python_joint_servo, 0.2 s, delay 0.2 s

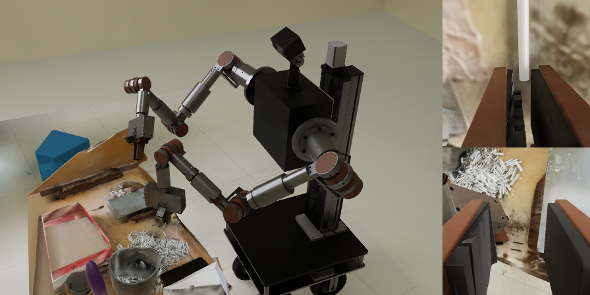R joints -39 92 96 -96 34 112 22, 669 -74 207, 32 63 -70, 28 -77 -57, 21. L joints -139 -109 122 -72 -16 120 -104, 620 94 17, 0 0 -100, 75 -66 0, 6. Torso joints 348. Base. Camera 952 1463 1295, -31 -77 -56, -93 37 0
right.servo_j([-0.686, 1.614, 1.668, -1.673, 0.585, 1.956, 0.383])
right.gripper.move(0.021)
left.servo_j([-2.421, -1.906, 2.136, -1.255, -0.279, 2.093, -1.820])
left.gripper.move(0.006)
torso.move(0.348)
base.move(0.000, 0.000, 0.000)

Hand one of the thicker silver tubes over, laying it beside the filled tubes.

right.gripper.move(0.019)
left.servo_j([-2.454, -1.867, 2.157, -1.318, -0.391, 2.094, -1.829])
left.gripper.move(0.003)
